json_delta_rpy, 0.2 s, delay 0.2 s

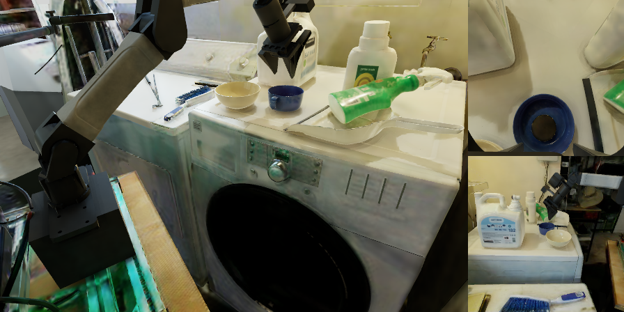R 580 99 111, 58 9 -81, 16 -99 1, 61. Camera 79 -493 329, 41 74 -54, 86 -51 -5

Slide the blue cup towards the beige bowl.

{"arm": {"position": {"x": -0.6, "y": 0.1, "z": -0.6}, "rotation": {"roll": -0.1, "pitch": 0.1, "yaw": 0.0}, "grip": 0.82}}
